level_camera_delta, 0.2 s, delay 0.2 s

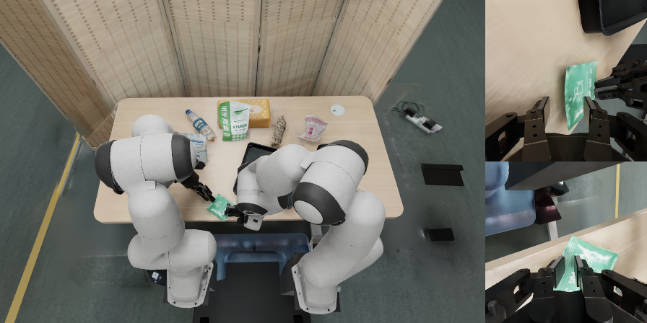R -40 1168 363, -59 80 9, -79 -60 10, 15. L -131 1152 427, 58 72 -38, 60 -70 -39, 40. Camera 1190, 1 88 47, 100 -1 0

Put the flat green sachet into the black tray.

R496503500499499502501 L500500500500500500501
